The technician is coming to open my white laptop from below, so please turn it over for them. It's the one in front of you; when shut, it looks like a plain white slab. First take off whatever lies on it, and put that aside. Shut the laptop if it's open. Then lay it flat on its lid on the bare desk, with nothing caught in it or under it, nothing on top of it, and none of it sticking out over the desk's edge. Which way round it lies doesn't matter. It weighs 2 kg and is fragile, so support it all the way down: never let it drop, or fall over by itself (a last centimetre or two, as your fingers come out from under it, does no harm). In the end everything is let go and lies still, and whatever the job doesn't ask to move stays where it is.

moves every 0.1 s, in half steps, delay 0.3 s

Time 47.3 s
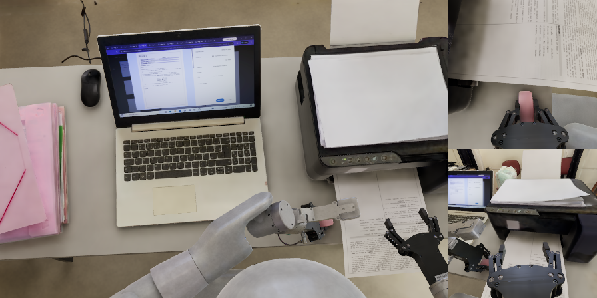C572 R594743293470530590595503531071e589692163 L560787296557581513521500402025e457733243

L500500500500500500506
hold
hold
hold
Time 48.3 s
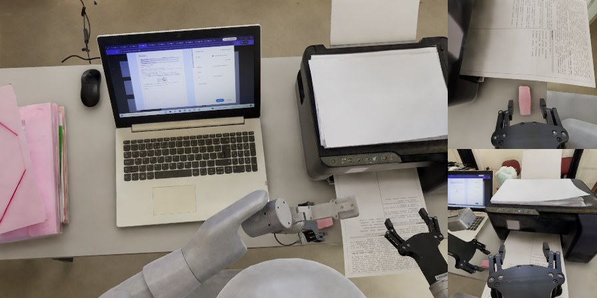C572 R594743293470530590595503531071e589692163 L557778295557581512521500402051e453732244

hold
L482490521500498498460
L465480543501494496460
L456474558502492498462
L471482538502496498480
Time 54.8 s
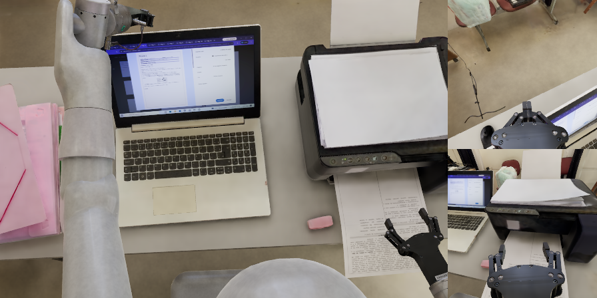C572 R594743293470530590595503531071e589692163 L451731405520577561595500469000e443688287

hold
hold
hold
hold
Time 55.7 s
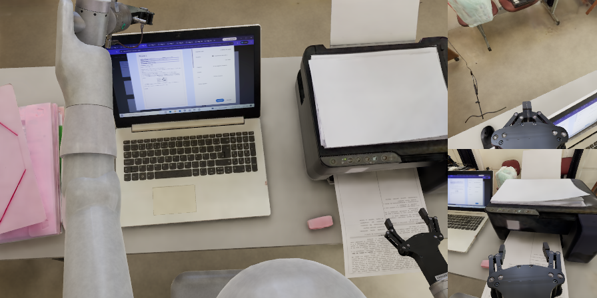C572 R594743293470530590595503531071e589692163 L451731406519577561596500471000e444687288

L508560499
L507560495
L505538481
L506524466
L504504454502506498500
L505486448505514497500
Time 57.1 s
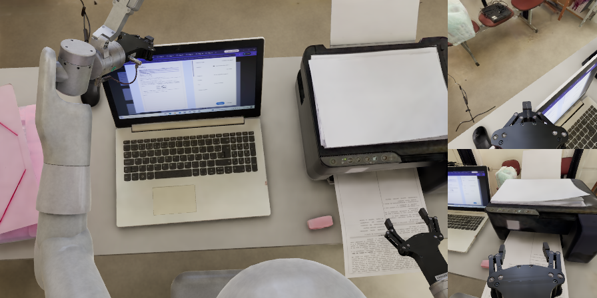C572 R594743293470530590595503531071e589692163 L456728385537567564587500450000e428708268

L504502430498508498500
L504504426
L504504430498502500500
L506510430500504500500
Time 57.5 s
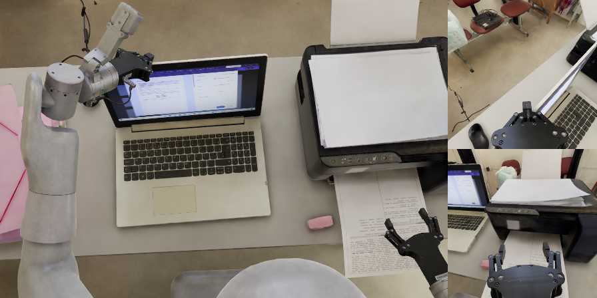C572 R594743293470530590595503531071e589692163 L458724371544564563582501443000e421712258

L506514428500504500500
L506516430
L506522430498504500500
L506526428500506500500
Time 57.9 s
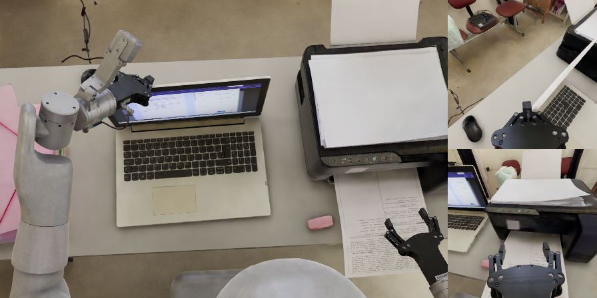C572 R594743293470530590595503531071e589692163 L459723359545563563581501441000e418715248

L505528432498506500500
L507532434498508500500
L507534434498508500500
L509536437496508501500
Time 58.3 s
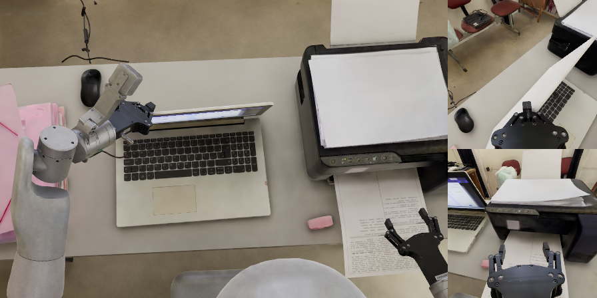C572 R594743293470530590595503531071e589692163 L460727343548563562579501438000e416719233

L508540439496510501500
L508544439498510502500
L508546440498508502500
L507550446496510499500
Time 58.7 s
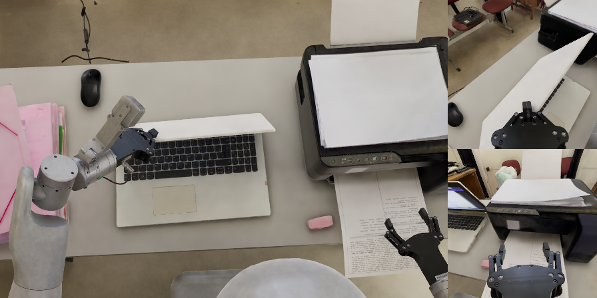C572 R594743293470530590595503531071e589692163 L462733331551563558575501434000e416720221

L507556448496510499500
L504558452498510502500
L503562458495506505500
L503566460491502507500
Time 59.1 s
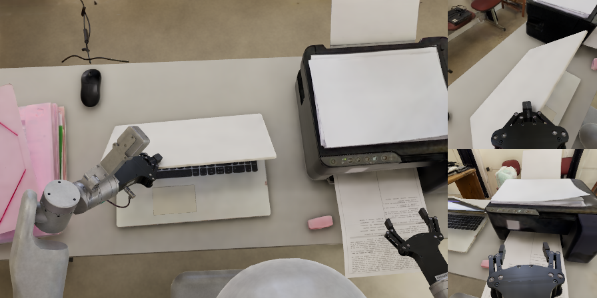C572 R594743293470530590595503531071e589692163 L464741320555564554570501429000e416719209

L504564464491502505500
L503566468493502505500
L503570472492500509500
L505568472491500507500
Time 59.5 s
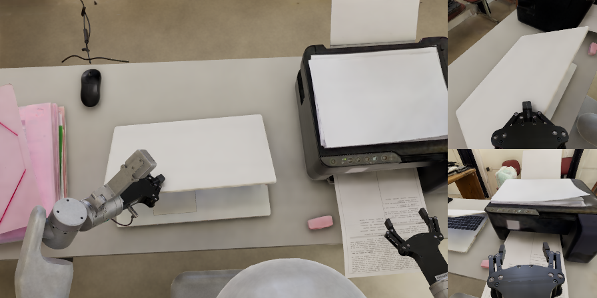C572 R594743293470530590595503531071e589692163 L464753312554567550567501426000e417717201

L504564478491502505500
L501560484493502507500
L502550488495500505500
L503536492497500504500
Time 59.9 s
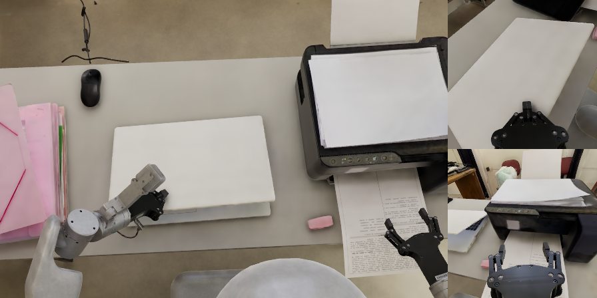C572 R594743293470530590595503531071e589692163 L465767307551572546567500426000e418717198

L501530496497500504500
L500526498497500504500
L500522500
L500518500498502502500
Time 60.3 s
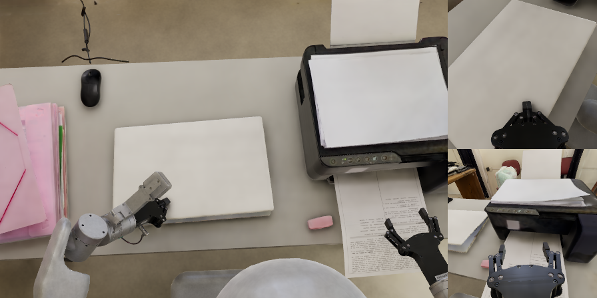C572 R594743293470530590595503531071e589692163 L465775304548576544567500426000e419718198

L500514500
L500512500
L500512500
L500512500498500502500
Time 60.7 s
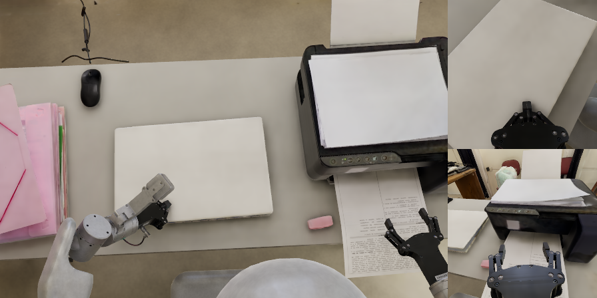C572 R594743293470530590595503531071e589692163 L465780304547577543567500426000e420719199

L500510500
L500508502
L500504502
hold
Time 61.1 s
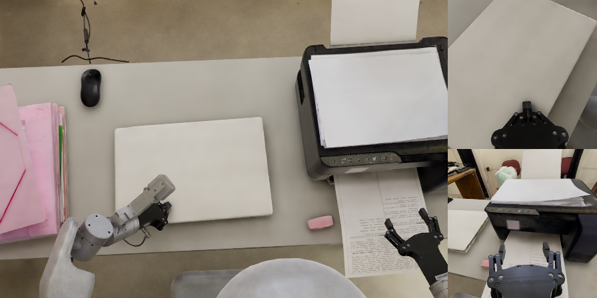C572 R594743293470530590595503531071e589692163 L465783303547578541567500425000e420719199

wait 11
L488468524497496504500
L478432549493492507500
L476430569499492508500
L476454573501494506500
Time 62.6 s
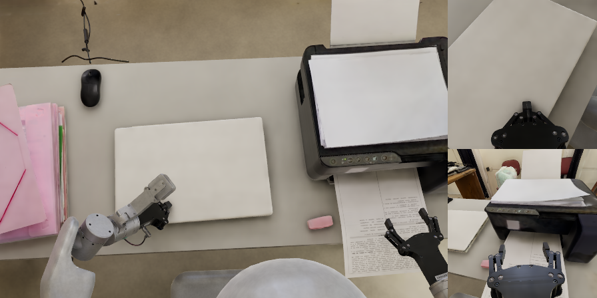C572 R594743293470530590595503531071e589692163 L464783304546579541567499426000e419719201

L477472567497494504500
L482478546
L484484548497496504500
L478490557495494505500
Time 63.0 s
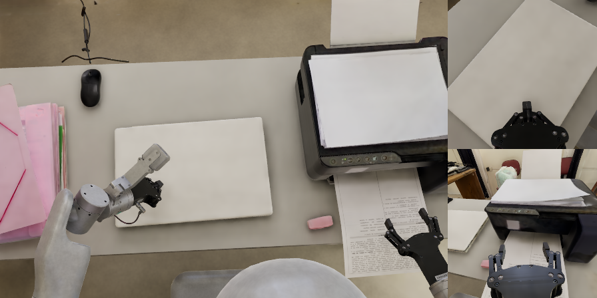C572 R594743293470530590595503531071e589692163 L460774314540582540571499430000e417720211

L474482573497494506500
L484486548
L486492548498496502500
L480504558495494503500
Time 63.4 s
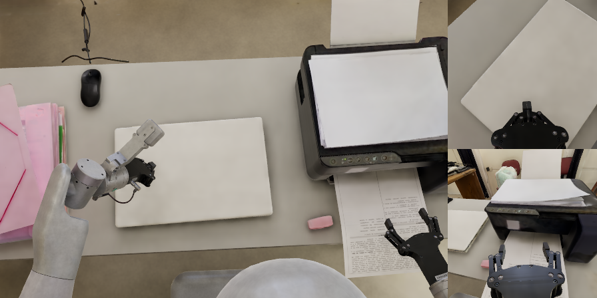C572 R594743293470530590595503531071e589692163 L454771327535585539575500434000e416720224

L476500569497494504500
L486498546
L486504546498496502500
L480514558495494503500
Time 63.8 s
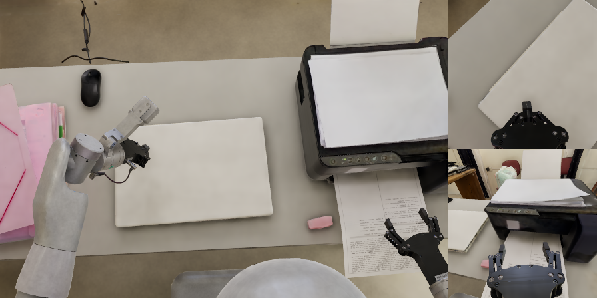C572 R594743293470530590595503531071e589692163 L450772338531587538577500437000e417719235

L479512563495494503500
L489504545
L492504537498498500500
L490508537498496502500
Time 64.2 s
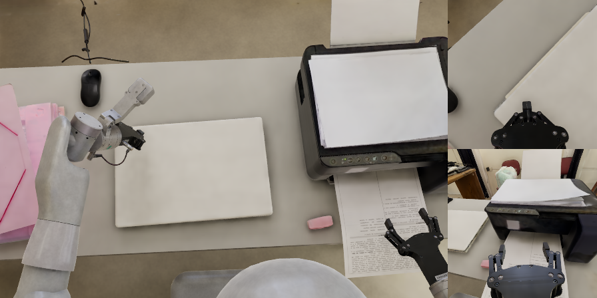C572 R594743293470530590595503531071e589692163 L445775348527589536580500440000e419717246

L492504533
L495502528500498500500
L494502523
L497500520500500500500
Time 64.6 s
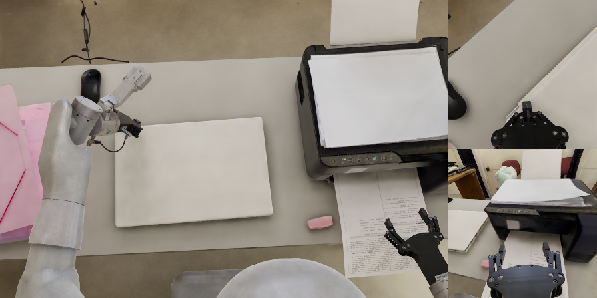C572 R594743293470530590595503531071e589692163 L442777355525590535582500442000e422715254

L497498516500498502500
L498498514e514500514
L500498512
L502498512
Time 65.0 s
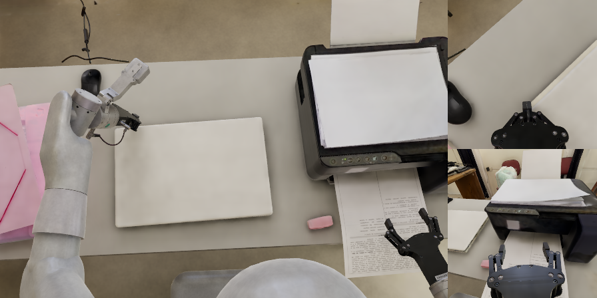C572 R594743293470530590595503531071e589692163 L441779360523591534582500443000e424714259

L500498512
L500498510500500500500
L501496508
L503494505
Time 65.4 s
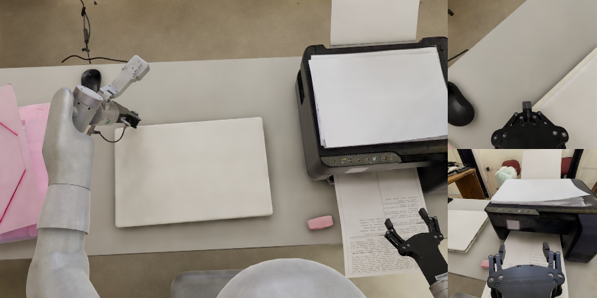C572 R594743293470530590595503531071e589692163 L440780361523591534583500444000e426713261

L502494502
L502496502
L504496503
L502496502
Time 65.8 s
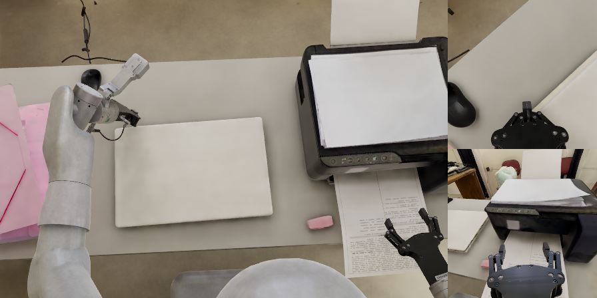C572 R594743293470530590595503531071e589692163 L440780362522591534583501444000e427713262

L502496502
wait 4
L500518500
L500538502
L500550500
L500550498
L500528490496498501500
L501508480491498503500
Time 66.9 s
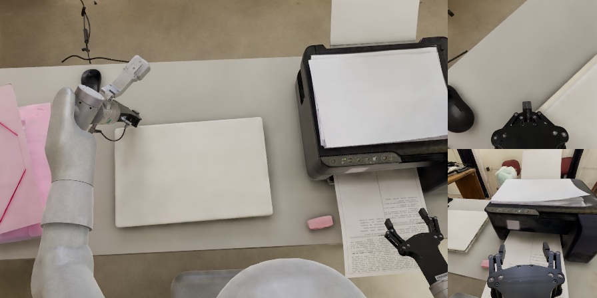C572 R594743293470530590595503531071e589692163 L440784363523591534583501444000e428713263

L502502476491500505500
L498506473493500507500
L499506471493500507500
L499506471491500507500
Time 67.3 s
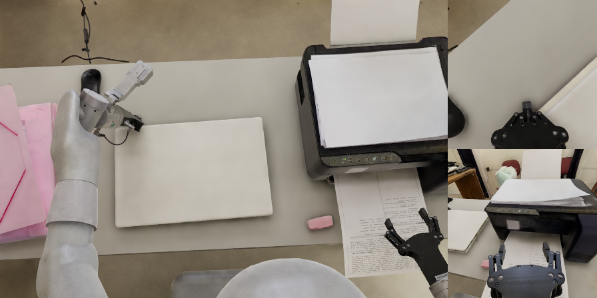C572 R594743293470530590595503531071e589692163 L440788361522592531583500444000e430714263

L498504473491500507500
L501506470489500504500
L504508466489500502500
L504510464489500502500
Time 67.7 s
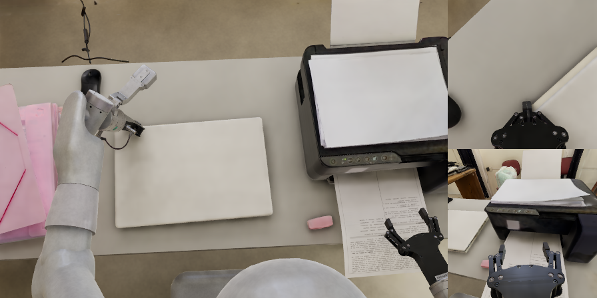C572 R594743293470530590595503531071e589692163 L440787357517595527583501444000e428714261

L504514462494500501500
L506514463
L507514461494500499500
L507516459494500499500
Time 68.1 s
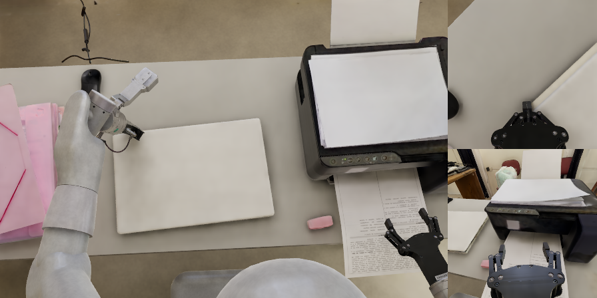C572 R594743293470530590595503531071e589692163 L440786353514596524583502444000e427714260

L509516459494500499500
L509516457492498497500
L509516457492500497500
L509516457494500497500
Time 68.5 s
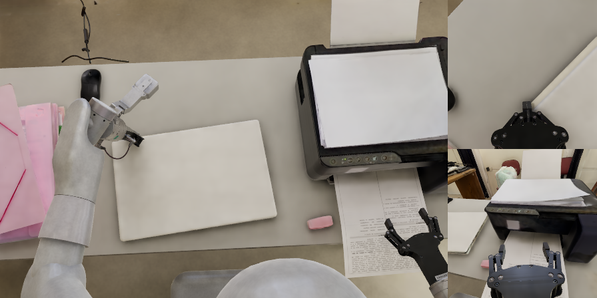C572 R594743293470530590595503531071e589692163 L440786349513596525583503444000e424716255

L509516457494500497500
L509518457494500497500
L511516457494500497500
L511516455492498497500
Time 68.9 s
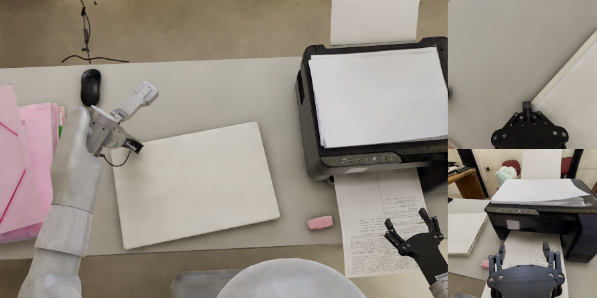C572 R594743293470530590595503531071e589692163 L440786345513596525583503444000e422717251

L511516455492500497500
L511516457494500497500
L511516457494500497500e505514472
L513516458492500497500e504514474
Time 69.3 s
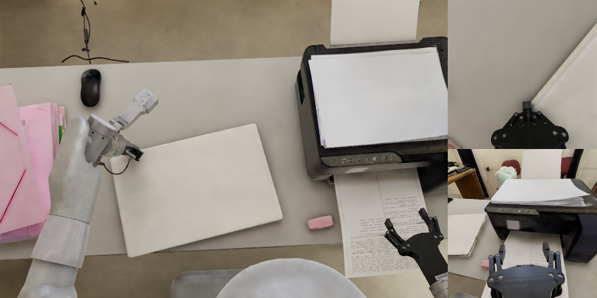C572 R594743293470530590595503531071e589692163 L441786340513596525583503444000e421718247

L515516458492500497500
L515516456492500497500
L516516454492500497500
L500500500500500500500
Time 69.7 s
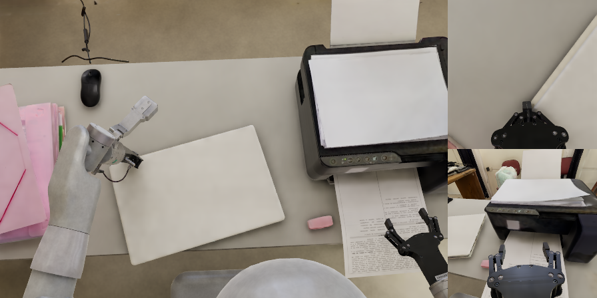C572 R594743293470530590595503531071e589692163 L441785335513596525583503444000e420720242

L500500500500500500500
L503502494
L504506488
L497504495
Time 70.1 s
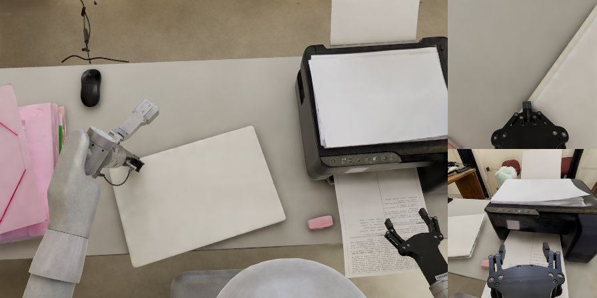C572 R594743293470530590595503531071e589692163 L442785334514596524583502444000e420720240

L497504495
L481502515500498498500
L466500533503496494500
L471518528505494495500
L492534513503496494500
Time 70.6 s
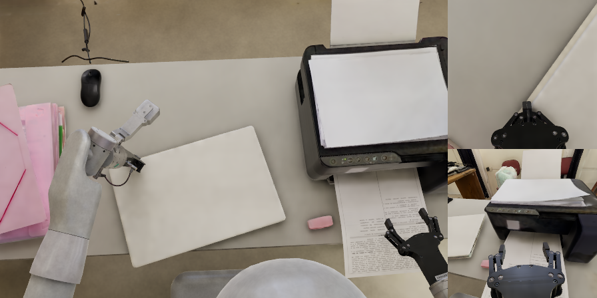C572 R594743293470530590595503531071e589692163 L442785333514596524583502444000e420720240

L506530491
L505512481496500501500
L508504477
L506502477
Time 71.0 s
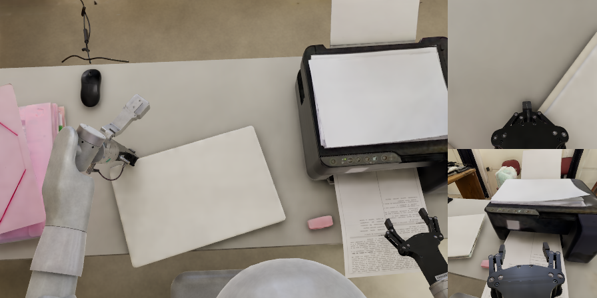C572 R594743293470530590595503531071e589692163 L438789338517595527584500446000e422721242

L504504476497500504500
L504504476495500503500
L507508471494502501500
L511508469494502501500
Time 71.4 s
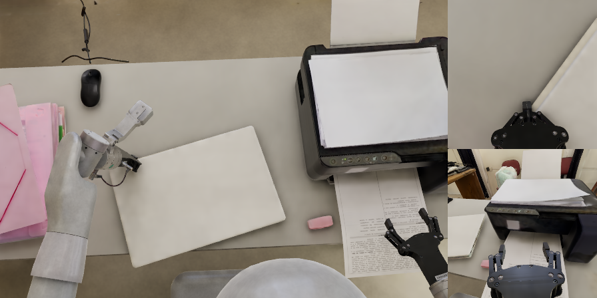C572 R594743293470530590595503531071e589692163 L440789335517595526584500445000e421721240

L514510466494502501500e505508483
L516512464492502499500e505508483
L520514463492500497500
L521514461492502497500
